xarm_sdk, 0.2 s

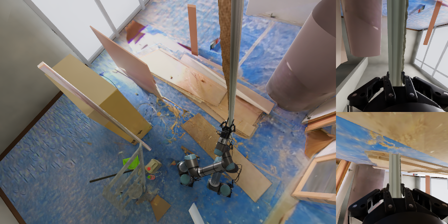R 565 -196 198, 96 -22 -17, 21 97 -11, 39. L 567 -113 974, 94 -17 30, 21 97 -10, 39. Camera -1 7 2595, 30 25 -92, 25 -95 -17
right.set_servo_cartesian([565.1, -195.8, 197.6, -146.1, 78.3, -158.8])
right.set_gripper_position(377)
left.set_servo_cartesian([567.2, -113.1, 974.1, -19.3, 71.6, -30.5])
left.set_gripper_position(380)

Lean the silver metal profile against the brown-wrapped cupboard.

right.set_servo_cartesian([544.3, -111.9, 195.8, -169.5, 79.3, -177.3])
right.set_gripper_position(0)
left.set_servo_cartesian([542.9, -96.7, 977.7, -3.9, 70.5, -11.4])
left.set_gripper_position(2)
